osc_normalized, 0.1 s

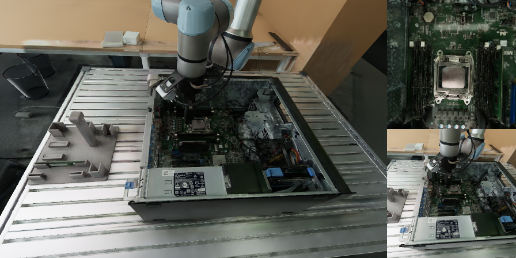R 332 -83 84, -1 -1 -100, 100 -2 -1, 66. Camera 740 -135 511, -62 12 -77, 9 99 8

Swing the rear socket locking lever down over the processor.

[0.000, 0.031, -0.008, 0.000, 0.000, 0.000, -0.50]
